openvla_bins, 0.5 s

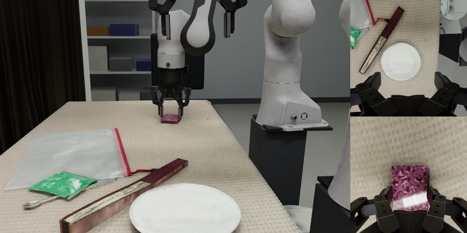R -15 -12 1104, -1 97 26, 98 6 -19, 54. L 35 -129 509, 4 96 26, 100 -4 1, 85. Camera 304, 0 -96 -26

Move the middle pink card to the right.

129 113 174 127 127 128 132 128 128 128 128 128 128 255
